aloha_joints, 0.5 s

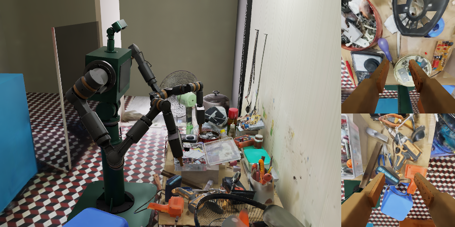R joints 137 -65 59 108 39 -114 -146, 436 -438 217, 26 3 -97, 12 -99 0, 39. L joints -129 -108 133 -75 -11 107 -56, 515 130 143, 4 -3 -100, 11 -99 4, 27. Camera 525 -1776 939, -10 93 -34, 99 10 0
[-2.254, -1.885, 2.324, -1.301, -0.191, 1.870, -0.969, 0.37, 2.392, -1.138, 1.021, 1.892, 0.685, -1.998, -2.549, 0.55]

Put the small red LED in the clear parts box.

[-2.333, -2.057, 2.452, -0.951, -0.212, 1.681, -0.707, 0.37, 2.392, -1.138, 1.021, 1.892, 0.685, -1.998, -2.549, 0.55]
